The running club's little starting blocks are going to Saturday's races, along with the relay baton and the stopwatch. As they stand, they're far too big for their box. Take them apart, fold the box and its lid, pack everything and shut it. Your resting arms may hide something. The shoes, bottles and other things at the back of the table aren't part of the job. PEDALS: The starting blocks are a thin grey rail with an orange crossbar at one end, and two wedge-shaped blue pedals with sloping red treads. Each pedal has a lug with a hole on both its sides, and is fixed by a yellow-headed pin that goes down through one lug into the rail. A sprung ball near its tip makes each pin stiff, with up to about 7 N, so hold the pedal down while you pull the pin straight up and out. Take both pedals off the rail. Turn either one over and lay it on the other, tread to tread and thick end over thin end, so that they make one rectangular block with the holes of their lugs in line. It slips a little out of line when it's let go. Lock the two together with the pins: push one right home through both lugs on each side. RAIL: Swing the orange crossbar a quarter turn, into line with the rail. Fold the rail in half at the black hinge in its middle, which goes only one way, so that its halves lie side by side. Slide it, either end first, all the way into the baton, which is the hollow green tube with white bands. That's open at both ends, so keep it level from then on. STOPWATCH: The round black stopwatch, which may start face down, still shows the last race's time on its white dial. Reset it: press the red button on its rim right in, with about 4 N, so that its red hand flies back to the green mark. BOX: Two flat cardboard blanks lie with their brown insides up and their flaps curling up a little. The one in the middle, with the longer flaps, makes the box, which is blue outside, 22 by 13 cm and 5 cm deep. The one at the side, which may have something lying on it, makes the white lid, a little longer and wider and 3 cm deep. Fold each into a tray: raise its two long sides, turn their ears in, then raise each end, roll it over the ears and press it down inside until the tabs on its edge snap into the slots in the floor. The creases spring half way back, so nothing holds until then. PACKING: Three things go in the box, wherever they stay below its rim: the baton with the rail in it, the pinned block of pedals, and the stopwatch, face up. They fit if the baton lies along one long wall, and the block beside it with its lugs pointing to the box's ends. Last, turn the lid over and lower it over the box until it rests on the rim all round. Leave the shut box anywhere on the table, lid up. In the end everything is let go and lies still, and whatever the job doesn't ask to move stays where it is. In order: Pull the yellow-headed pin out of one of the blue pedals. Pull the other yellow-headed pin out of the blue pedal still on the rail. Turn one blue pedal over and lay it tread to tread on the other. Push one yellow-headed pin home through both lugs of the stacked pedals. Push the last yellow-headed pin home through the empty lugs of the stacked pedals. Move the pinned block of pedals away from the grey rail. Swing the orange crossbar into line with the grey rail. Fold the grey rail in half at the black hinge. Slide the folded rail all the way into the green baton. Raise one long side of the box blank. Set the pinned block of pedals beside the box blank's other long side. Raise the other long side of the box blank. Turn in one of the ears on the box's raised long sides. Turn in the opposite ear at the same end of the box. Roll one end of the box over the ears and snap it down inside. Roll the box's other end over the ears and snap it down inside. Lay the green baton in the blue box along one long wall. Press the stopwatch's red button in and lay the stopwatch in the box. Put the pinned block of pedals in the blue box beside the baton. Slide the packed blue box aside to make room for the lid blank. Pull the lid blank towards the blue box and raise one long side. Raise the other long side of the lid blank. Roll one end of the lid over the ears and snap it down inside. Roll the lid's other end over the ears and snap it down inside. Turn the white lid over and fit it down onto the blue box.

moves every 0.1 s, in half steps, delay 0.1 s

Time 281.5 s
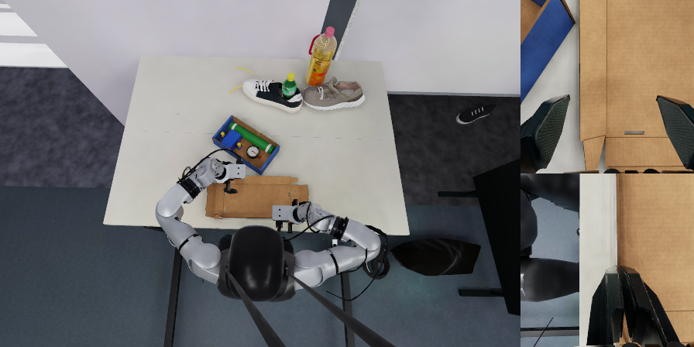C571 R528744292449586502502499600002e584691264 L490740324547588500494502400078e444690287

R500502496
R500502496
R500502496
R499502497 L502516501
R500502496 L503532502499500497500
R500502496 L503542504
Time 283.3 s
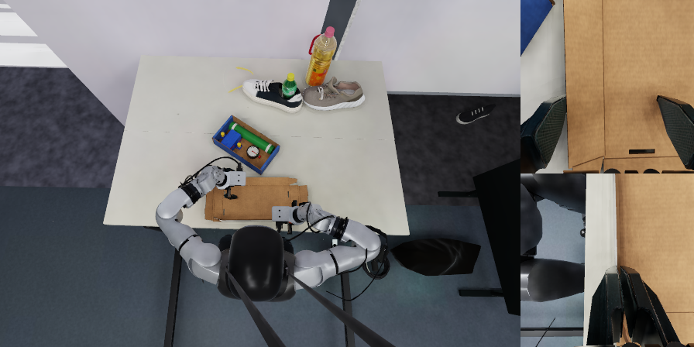C571 R528744291448585499500501600002e584691264 L489748321547588502495505400078e442694285

R502502505 L507486458495502497500
R503502506 L510494450493502496500
R504502509504504497499 L512500442493504496500
R504502509504504497499 L509506464490504497487
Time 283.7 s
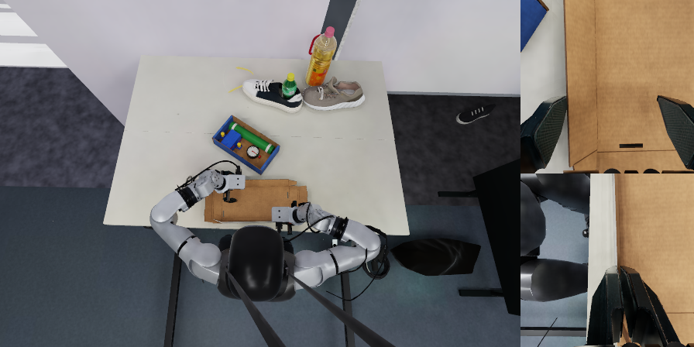C571 R528744290448585498500502600002e584691264 L489745316547588504496507400079e440692283

R504502509504504497499 L510504490490504497487
R504500509504504497499 L507506508490502497476
R504500509 L505506516494502499482
R504502509 L503504520496502500474
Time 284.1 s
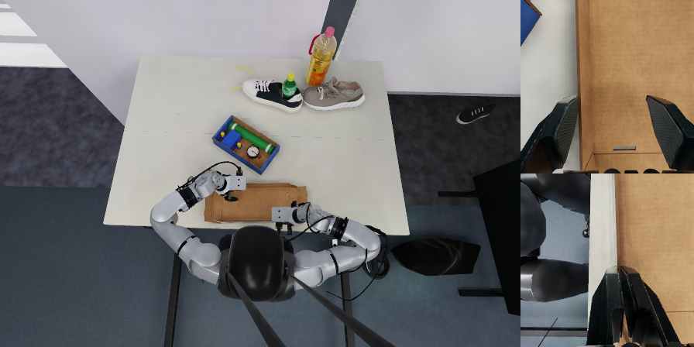C571 R527744290448585498500503600002e584691264 L490745316548588501495504400055e440692283

R505502512 L502506522496502500482
R505500512 L499504522496500500474
R504500509 L498504520498500499482
R504500509 L497504517498500499491
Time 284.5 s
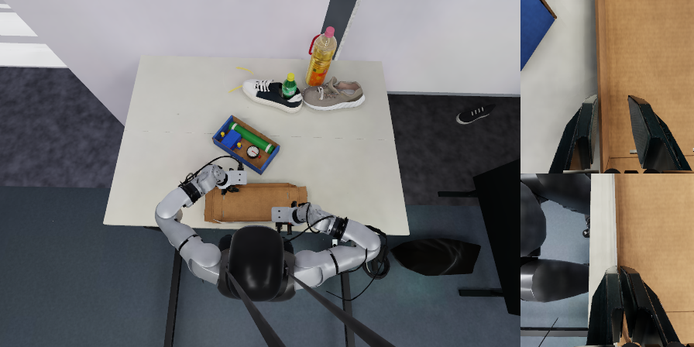C571 R527744290448585498500503600002e584691264 L491745321548588500494503400022e443693286

R505500512 L498504508
R505500512 L497502510497500501483
R506502510 L499500511499500502483
R504500509 L499502511497502501494
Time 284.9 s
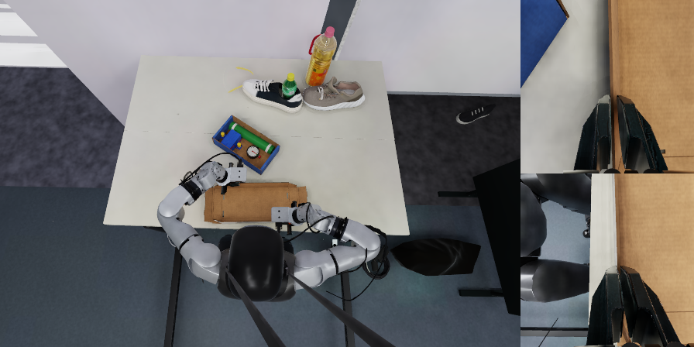C571 R527744290448585498500503600002e584691264 L491745323549587499494503400005e444693287

R503500506 L497504514e509512505
R503500506 L496504511e506512501
R503500504 L493504508
L494504506
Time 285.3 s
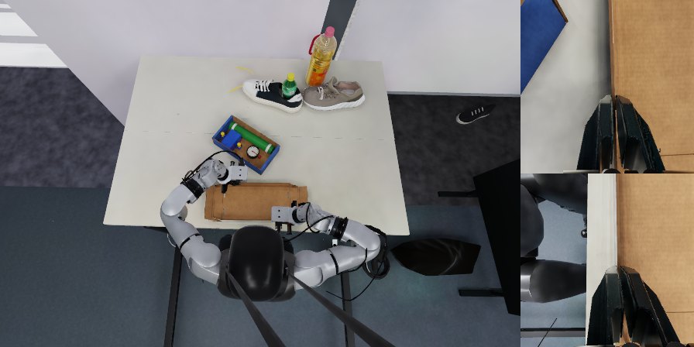C571 R527744291448585499501502600002e584691264 L491745324549587497491501400004e446694288

L493504505
L493504505
L493504505
L494504503
L494504503
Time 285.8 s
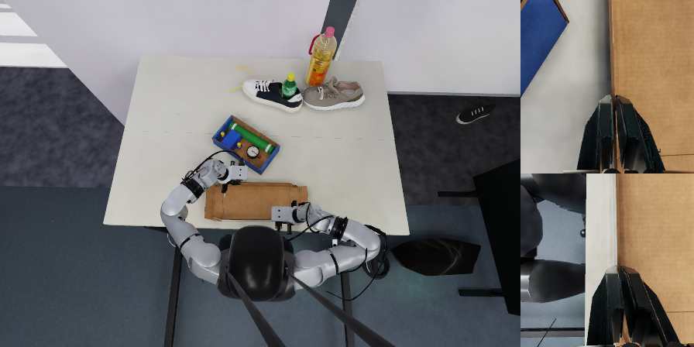C571 R527744291448585500501501600002e584691264 L492745324549587497491501400004e446694288

L494504503
L494502503
R502494501 L494498503
R502488501 L494492503
R501490498 L495492502
R501494498 L496492500
R501498519 L494496519
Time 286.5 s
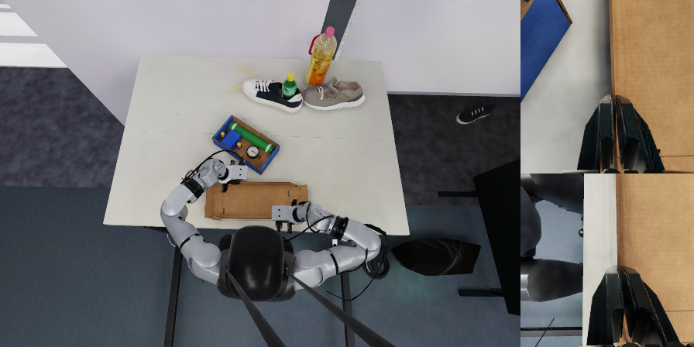C571 R528743291448586500501500600002e584690265 L492745324549587498492502400003e446694288

R502500538 L495496541
R500502548 L493498553
R501504547 L490500550
R499508530 L491504532
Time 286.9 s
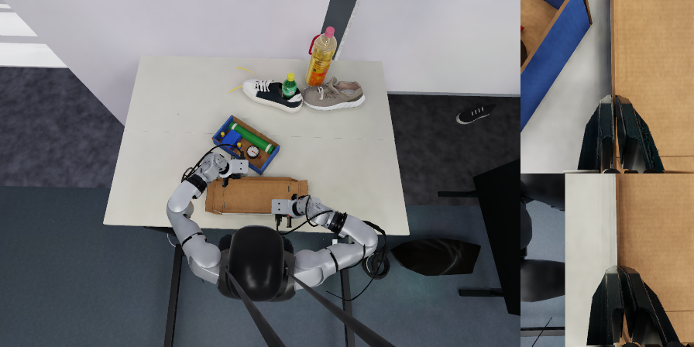C571 R528743298449586501502501600002e583691267 L492745331549587498493502400003e450695291

R502510517 L491508520
R502508505 L492506509
R500504500 L493504505
L493504501501498503514
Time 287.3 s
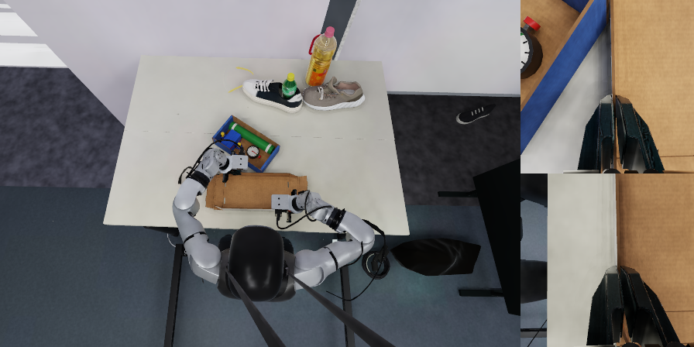C571 R528744301448586501502500600002e582693269 L492745334550587498493502400003e454695293

L493504501501498503509
L495502497497500501505
L506498494
L506498497
